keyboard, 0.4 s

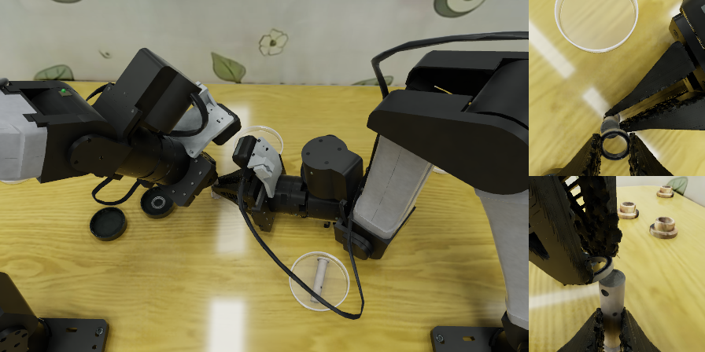R -69 532 321, -93 23 28, 29 0 96, 12. L -86 486 313, 36 86 36, 71 -1 -71, 20. Camera 564, 0 84 54, 100 0 0

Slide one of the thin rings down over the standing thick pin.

R> x12 L> f6 x20
